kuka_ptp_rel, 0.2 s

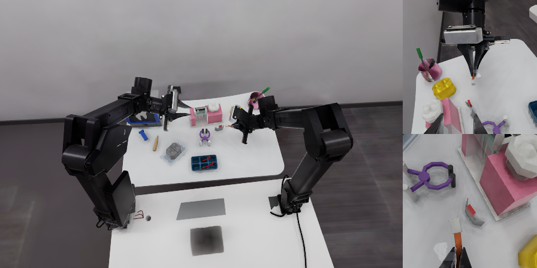R joints 8 99 43 -2 -36 -55, 339 -159 99, 32 65 -69, 93 -35 10, 4. L joints -17 105 71 -20 64 72, 347 30 237, -5 -93 -35, -94 16 -29, 22. Camera -115 12 931, 46 -3 -89, -10 -100 -2

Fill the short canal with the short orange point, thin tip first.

R: PTP_REL {A1 6.99, A2 -9.25, A3 -7.78, A4 13.48, A5 5.33, A6 12.35}
R: GRIP(0.0)
L: PTP_REL {A1 -1.59, A2 5.20, A3 9.97, A4 -13.59, A5 0.08, A6 11.81}
L: GRIP(23.2)
